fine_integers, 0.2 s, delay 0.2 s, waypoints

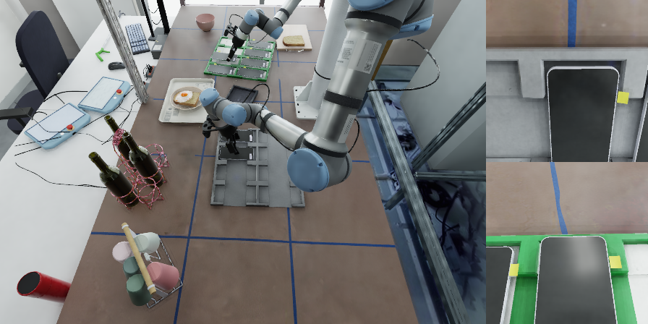R 521 -391 32, 47 -7 -88, -17 -99 -1, 76. L 428 383 67, -32 0 -95, 0 -100 0, 88. Camera 369 1127 995, 3 -58 -82, -100 -4 -1
52098,-39098,3189,30017,-2606,7639,7604,42762,38266,6657,30956,-83,-5107,8758

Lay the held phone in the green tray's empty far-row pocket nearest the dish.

52017,-38913,1321,30138,-2636,7695,3525,44092,38191,1313,30967,-128,-5182,8760
